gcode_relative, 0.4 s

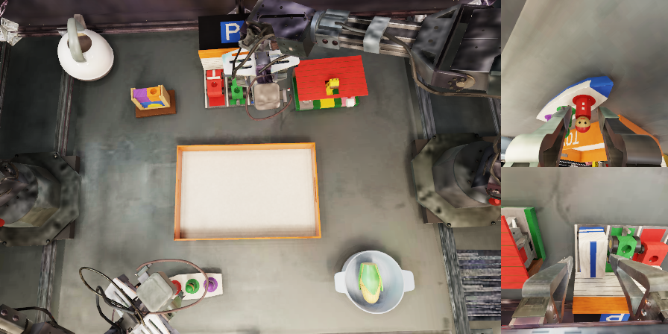R 241 -41 54, 1 -1 -100, -10 99 -1, 52. L -199 158 37, 34 -39 -86, 71 70 -4, 31. Camera -108 -17 725, 22 1 -98, -4 -100 -2

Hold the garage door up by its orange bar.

T1 G91 G1 X-1.4 Y-0.6 Z20.8 A-0.6 B-0.8 C-3.2 S52.3
T2 G91 G1 X0.0 Y0.0 Z0.0 A0.0 B0.0 C0.0 S31.2
